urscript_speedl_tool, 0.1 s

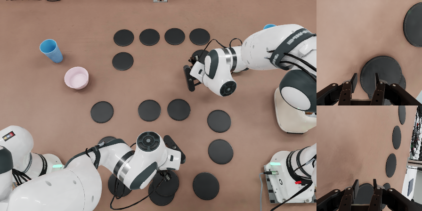R 156 993 609, -28 64 72, -27 -77 58, 35. L 1 1000 82, 12 98 -16, 57 -20 -80, 42. Camera 1032, -1 93 36, 100 2 0

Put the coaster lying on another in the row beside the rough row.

speedl(in_tool([0.000, -0.059, -0.065, 0.10, 0.10, -0.20]), a=5) # right
rq_move(152) # right
speedl(in_tool([0.000, 0.000, 0.000, 0.00, 0.00, 0.00]), a=5) # left
rq_move(134) # left
